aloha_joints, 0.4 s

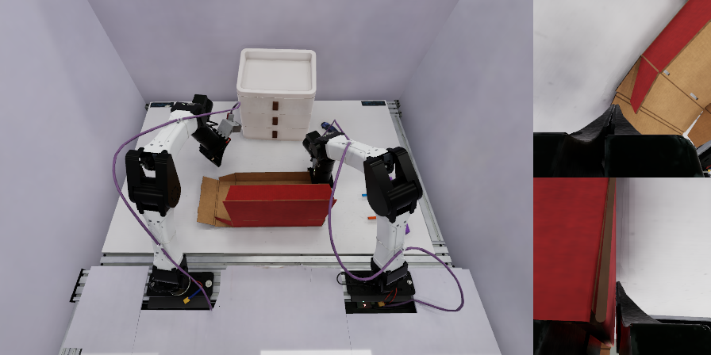R joints 25 117 82 -61 -4 24, 278 -149 20, -14 1 -99, 0 -100 -1, 8. L joints -8 119 104 -67 21 37, 395 205 91, 6 -38 -92, -73 -65 21, 0. Camera -117 27 853, 51 1 -86, 0 -100 -2
[-0.143, 2.085, 1.807, -1.164, 0.373, 0.643, 0.00, 0.434, 2.046, 1.437, -1.070, -0.075, 0.417, 0.10]

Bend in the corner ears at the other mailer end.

[-0.152, 2.063, 1.644, -0.988, 0.353, 0.591, 0.00, 0.433, 2.047, 1.436, -1.071, -0.054, 0.425, 0.00]
